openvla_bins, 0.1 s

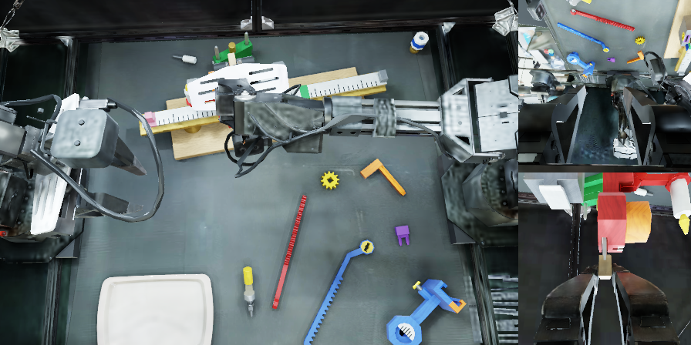R -44 -182 719, -12 -47 88, -98 19 -4, 12. L -153 19 519, 63 29 72, 2 -93 36, 38. Camera 885, 0 -27 -96

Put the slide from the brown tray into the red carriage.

128 128 130 128 128 128 0 128 128 128 128 128 128 151
